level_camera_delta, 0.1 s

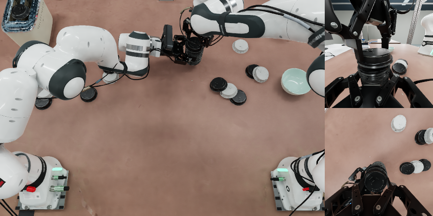R 134 868 645, -4 100 -2, 73 2 -68, 74. L 145 933 648, 97 22 1, 1 0 -100, 84. Camera 1034, -1 93 36, 100 1 0

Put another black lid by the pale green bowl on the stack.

R504495502502502495460 L500499500500500500489
